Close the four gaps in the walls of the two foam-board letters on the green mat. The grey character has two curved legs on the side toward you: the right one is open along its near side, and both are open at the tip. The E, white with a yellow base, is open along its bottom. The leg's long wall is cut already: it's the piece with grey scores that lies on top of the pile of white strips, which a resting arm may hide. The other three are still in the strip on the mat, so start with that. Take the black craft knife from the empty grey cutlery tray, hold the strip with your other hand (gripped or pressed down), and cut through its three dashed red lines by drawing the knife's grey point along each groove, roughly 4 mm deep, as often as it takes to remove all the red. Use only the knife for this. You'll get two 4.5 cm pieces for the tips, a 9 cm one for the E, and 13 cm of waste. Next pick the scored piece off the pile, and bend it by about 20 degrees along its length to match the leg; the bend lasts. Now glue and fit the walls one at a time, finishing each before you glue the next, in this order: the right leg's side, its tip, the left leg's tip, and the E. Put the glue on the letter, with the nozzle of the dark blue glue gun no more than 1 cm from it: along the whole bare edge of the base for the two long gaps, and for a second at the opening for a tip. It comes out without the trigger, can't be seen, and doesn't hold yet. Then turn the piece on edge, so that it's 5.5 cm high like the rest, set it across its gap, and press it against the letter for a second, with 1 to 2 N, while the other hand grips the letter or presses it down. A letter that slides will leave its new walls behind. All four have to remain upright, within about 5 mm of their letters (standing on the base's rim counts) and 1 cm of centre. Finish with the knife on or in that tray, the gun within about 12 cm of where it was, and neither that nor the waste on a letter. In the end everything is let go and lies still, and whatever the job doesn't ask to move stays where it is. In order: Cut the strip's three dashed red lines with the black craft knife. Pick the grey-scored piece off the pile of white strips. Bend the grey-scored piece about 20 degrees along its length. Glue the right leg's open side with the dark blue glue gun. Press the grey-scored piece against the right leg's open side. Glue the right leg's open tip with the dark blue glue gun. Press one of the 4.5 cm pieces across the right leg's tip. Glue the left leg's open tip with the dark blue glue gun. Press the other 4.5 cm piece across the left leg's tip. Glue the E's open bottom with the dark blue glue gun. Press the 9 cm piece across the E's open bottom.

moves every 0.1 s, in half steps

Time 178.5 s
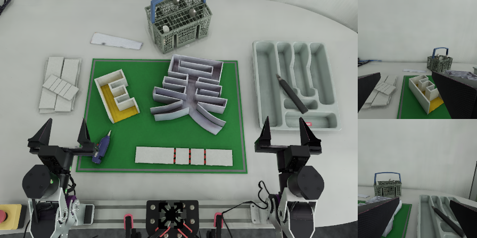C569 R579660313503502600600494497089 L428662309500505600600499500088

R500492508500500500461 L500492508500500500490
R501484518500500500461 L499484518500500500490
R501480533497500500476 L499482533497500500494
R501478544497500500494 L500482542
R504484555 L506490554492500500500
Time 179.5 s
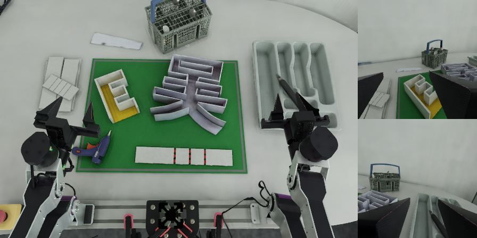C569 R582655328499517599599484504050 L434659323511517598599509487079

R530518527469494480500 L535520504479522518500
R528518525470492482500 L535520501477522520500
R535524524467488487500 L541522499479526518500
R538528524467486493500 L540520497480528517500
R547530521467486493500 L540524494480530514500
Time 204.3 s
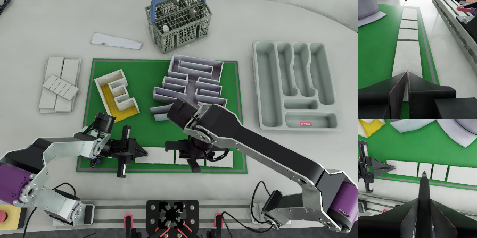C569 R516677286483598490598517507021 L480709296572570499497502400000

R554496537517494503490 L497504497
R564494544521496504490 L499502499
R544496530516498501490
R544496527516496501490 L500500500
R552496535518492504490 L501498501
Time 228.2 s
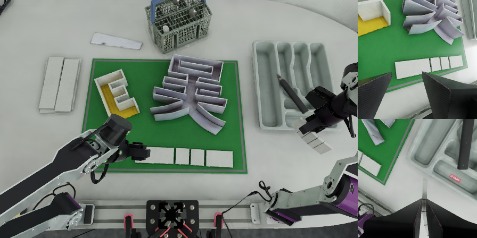C569 R606678308492600494585509551007 L472685296529591529595475483051

R579494492507496493494 L472506497501508521500
R551496497506498494494 L482504499501506513500
R552498496503498494494 L483504497501506513500
R562496494506494494494 L477506497501508518500
R579496492507496493493 L473506496501510521500
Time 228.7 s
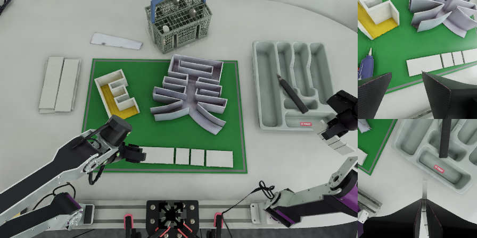C569 R621677306497600499583503555007 L466686295517594530597489477051

R551496494504498496494 L486504497501506513500
R521498499 L470508493500506514500
R504500501 L448514490501510518500
L431522487500504511500
L426524486
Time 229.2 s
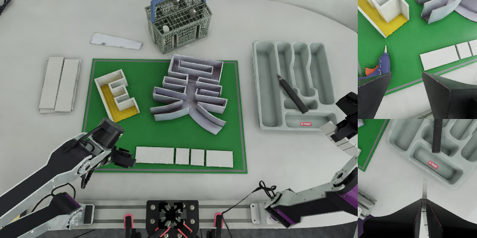C569 R625676306498600500584502555007 L456689294509595530595501469051

L432522486
L452516489
L462514490
L466514492
L469514492
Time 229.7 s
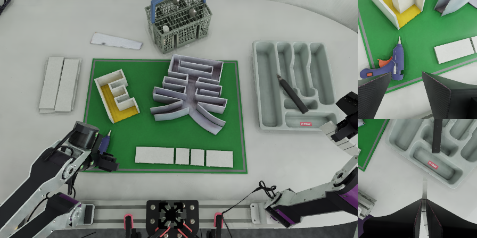C569 R625676306498600500583501555007 L445693292508595530595501470051

L475512494
L480510494
L483508494
L484508496
L484506496
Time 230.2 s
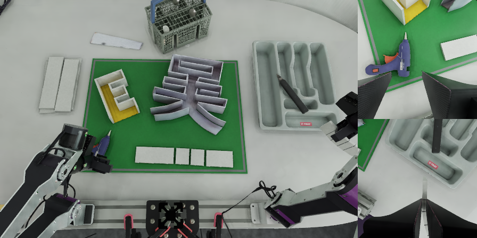C569 R625676306499600500583501555007 L440695291508595530596501471051

L484506496
L489506497
L494506497
L499504499
hold
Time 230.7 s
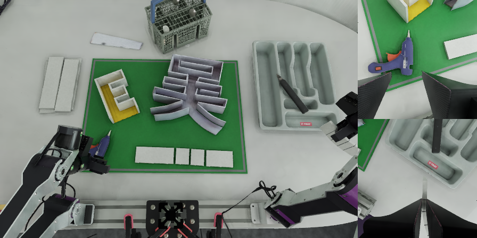C569 R625676306499600500583501555007 L438695290508595530596501471051

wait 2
L496528496500504500493
L493556496500508500493
L492560492
L493552490
L497542494
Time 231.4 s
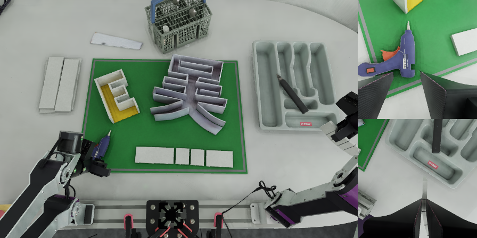C569 R625676306499600500583501555007 L437705290509595531595501468045

L500538494
L501528499
L503520503
L503512503499500501460
L501506499497500500460
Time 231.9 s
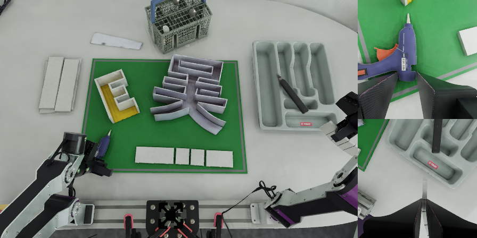C569 R625676306499600500583501555007 L438710291509595530595501468030

L501502499497500500471
L499502499499500501471
L499502499499500501471
L500484497
L500466497
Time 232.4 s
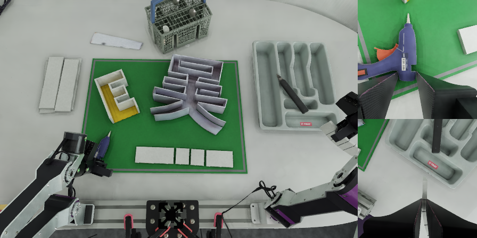C569 R625676306499600500583501555007 L437709289509596527595500468030

L501444504
L503430514507500499490
L503422514508500500490
L501418513507500499490
L501444513507502499490
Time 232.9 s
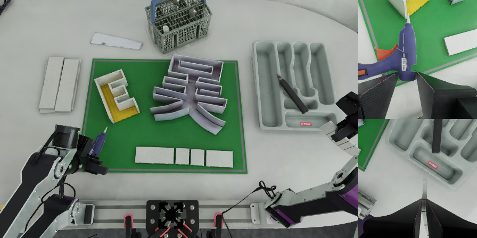C569 R625676306499600500583501555007 L438695290509596528595500468030

L500474511506500500490
L499492504
hold
L500496503
L500496503
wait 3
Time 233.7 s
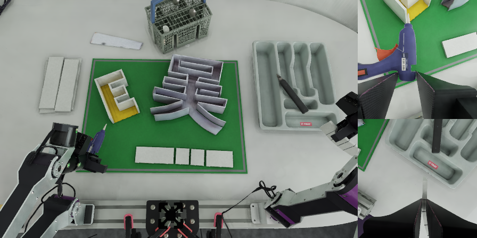C569 R625676306499600500583501555007 L438693291509595529595501468030

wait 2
L528492506499494499490
L557486511496490499490
L574484514493496499490
L575486516492496500490
L575486516492494500490
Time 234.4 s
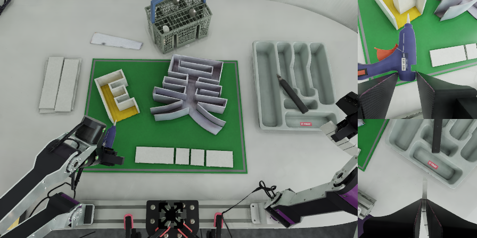C569 R625676306499600500583501555007 L449689293508596526598497479030

L575486516492494500490
L574486514492492500490
L574488514490492501490
L572490513492492503490
L572494516492492503490
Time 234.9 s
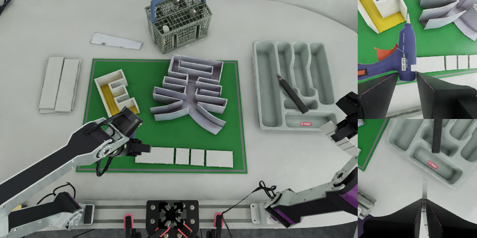C569 R625676306499600500583501555007 L469685297508598520599494491030

L574496514492492500490
L572498513492490500490
L572500513492490500490
L576502514490490501490
L575504513490490501490
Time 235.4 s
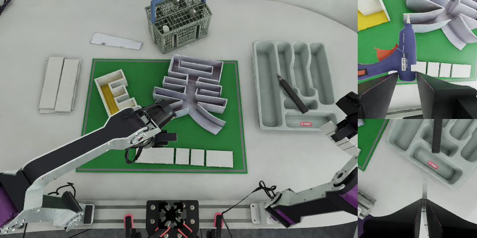C569 R625676306499600500583501555007 L486683301507599515600493503030

L575508513492490500490
L576512511490490499490
L575512513490490499490
L575514513492490500490
L576516514492490500490
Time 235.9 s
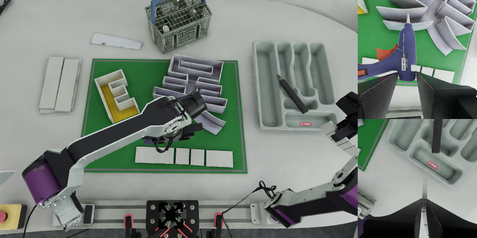C569 R625676306499600500583501555007 L501684304508599510599491514030

L571516511492490500490
L547514507493494501490
L538514504494496500490
L535510504494496500490
L535508504496496501490
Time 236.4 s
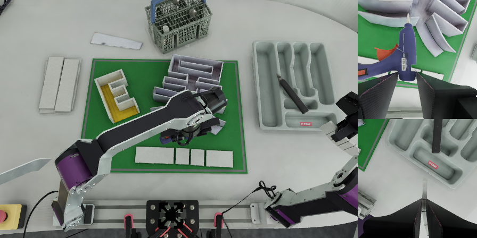C569 R625676306499600500583501555007 L514686306508600506597491522030

L531508503496496501490
L524508501
L520508500497498500490
L517506500
L517506500497498500490
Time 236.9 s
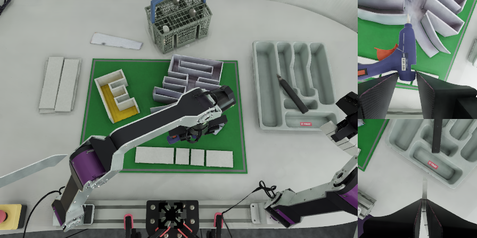C569 R625676306499600500583501555007 L519687307508600504596491525030

L517506500
L516506499497498500490
L508506497
L504506496
L501504496
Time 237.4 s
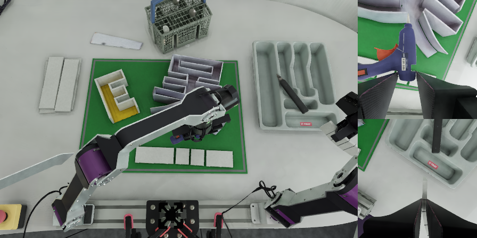C569 R625676306499600500583501555007 L522687308508600503596491527029

L501502496
L501502496
L501502496
hold
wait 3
L500526500
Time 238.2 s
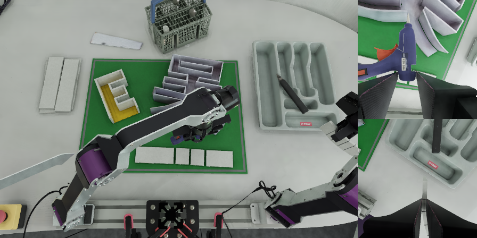C569 R625676306499600500583501555007 L522688307508600503596491526029

L500552500
L496566499
L494564497
L496544499
L497528497
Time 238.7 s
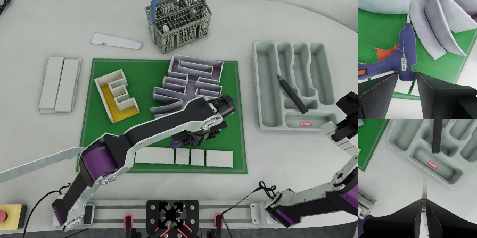C569 R625676306499600500583501555007 L521700307507600502596492526029

L500518500
L500516500
L500512500
L500508500
L507504493
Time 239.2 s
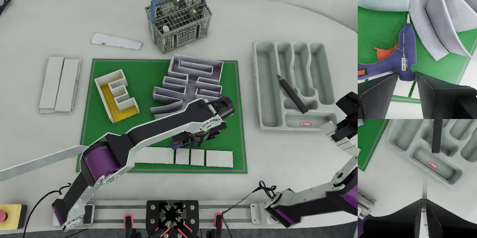C569 R625676306499600500583501555007 L522702307507600503596492527029

L514500486
L518500482
L518500482
L517500483
L517502483
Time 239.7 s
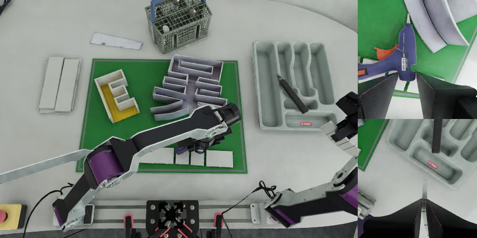C569 R625676306499600500583501555007 L526702303508600502596491527029

L517502483
L518500482
L517500483
L518500484
L518500484
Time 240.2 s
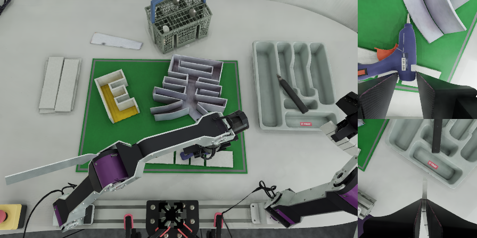C569 R625676306499600500583501555007 L530702298508600502596491527029

L521500484
L520502486
L520502486
L520502486
L521500487
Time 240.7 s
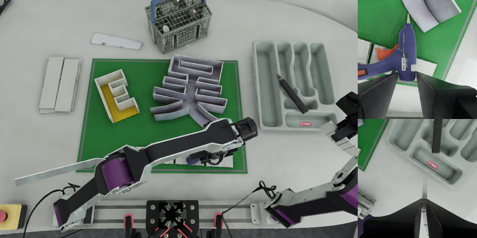C569 R625676306499600500583501555007 L535702294509600502596491527029

L520500489
L520502489
L521502490
L521502490
L523500492
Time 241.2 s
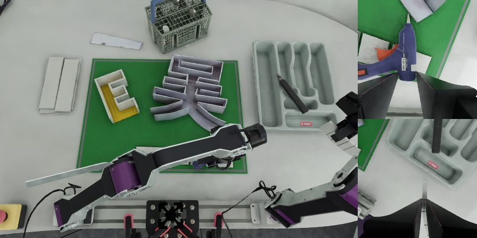C569 R625676306499600500583501555007 L541702291509600502596491527029

L523500492
L523502492
L521502490
L514502494
L506502500
